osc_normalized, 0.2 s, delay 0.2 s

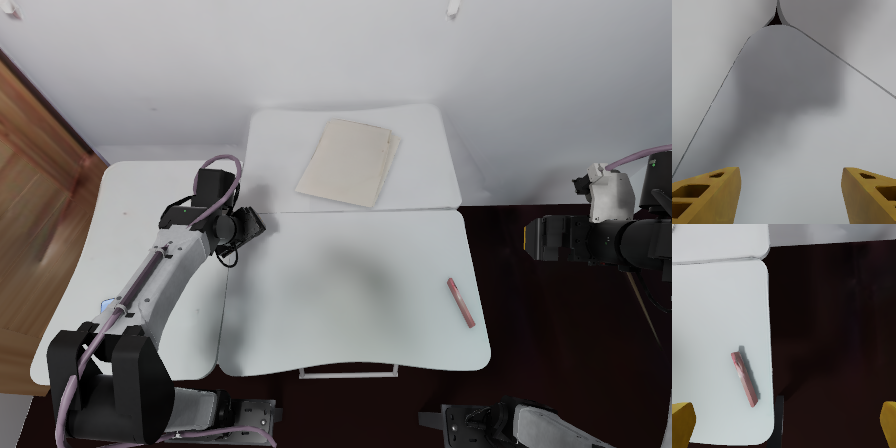R 274 -317 304, 48 -1 -88, 0 -100 1, 94. L 366 258 111, 40 -2 -92, 53 -81 24, 51. Camera 29 35 802, 47 2 -88, 3 -100 -1

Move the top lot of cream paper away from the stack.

[0.000, 0.000, 0.000, 0.000, 0.000, 0.000, -1.00, 0.079, -0.109, 0.016, -0.019, -0.025, 0.035, 0.15]
